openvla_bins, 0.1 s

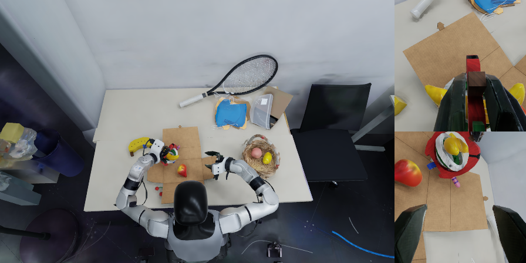R 47 138 1074, -86 -15 48, 0 -95 -31, 61. L -148 84 1104, 51 -36 78, 81 50 -30, 14. Camera 1174, -1 -50 -86

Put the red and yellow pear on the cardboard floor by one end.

123 130 129 115 131 135 221 128 128 128 128 128 128 0
